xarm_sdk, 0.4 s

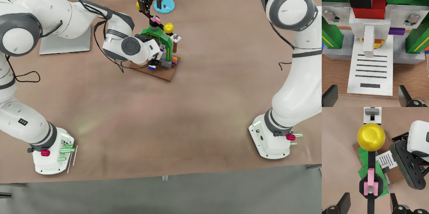R 455 6 366, 0 0 -100, -66 75 0, 63. L 375 44 101, 42 -18 -89, -38 -92 0, 87. Camera -315 14 1057, 41 -2 -91, -6 -100 -1
right.set_servo_cartesian([455.3, 5.6, 366.4, -180.0, 0.2, -138.8])
right.set_gripper_position(603)
left.set_servo_cartesian([374.5, 43.6, 100.8, 180.0, -27.3, -22.5])
left.set_gripper_position(842)

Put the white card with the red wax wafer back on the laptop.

right.set_servo_cartesian([455.0, 4.2, 369.6, -179.8, 0.2, -138.9])
right.set_gripper_position(602)
left.set_servo_cartesian([384.0, 38.2, 83.0, 179.9, -27.3, -22.5])
left.set_gripper_position(693)
